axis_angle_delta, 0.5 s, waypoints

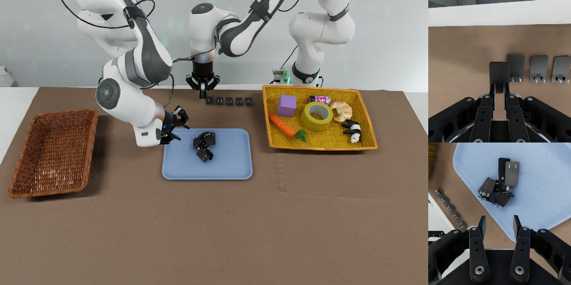R 449 -126 116, -34 43 -84, 55 -63 -54, 45. L 208 -56 54, 11 0 -99, 3 100 0, 15. Camera 1033 -45 868, -58 3 -81, 2 100 2

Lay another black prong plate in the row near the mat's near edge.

right position: 4.6 0.2 -2.0; rotation: -0.97 -0.01 0.24 2.1; gripper: 4.5
left position: -0.1 -1.2 -0.4; rotation: -0.43 0.54 0.73 0.6; gripper: 0.0
